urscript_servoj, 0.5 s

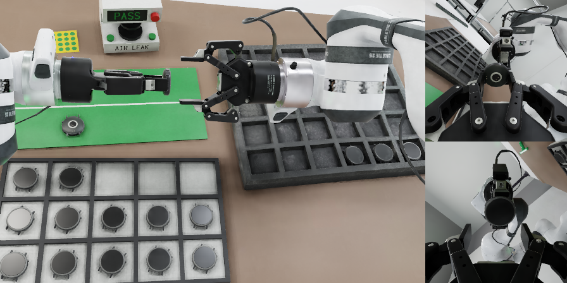R joints 5 8 3 -129 94 95 -2, 490 -64 243, -5 100 1, -70 -3 -71, 70. L joints -18 9 -8 -127 -107 110 93, 495 -26 225, 6 -100 -4, -70 -7 71, 46. Camera 3 -1 858, 51 -15 -85, -4 -99 15
servoj([0.0858, 0.1461, 0.0561, -2.2448, 1.6479, 1.6515, -0.0414]) # right
rq_move(52) # right
servoj([-0.3191, 0.1647, -0.1429, -2.2199, -1.8599, 1.9206, 1.6282]) # left
rq_move(122) # left

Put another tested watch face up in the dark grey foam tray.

servoj([0.0996, 0.1969, 0.0677, -2.1971, 1.6506, 1.6648, -0.0358]) # right
servoj([-0.3187, 0.1785, -0.1538, -2.2058, -1.8941, 1.8999, 1.6478]) # left
rq_move(239) # left
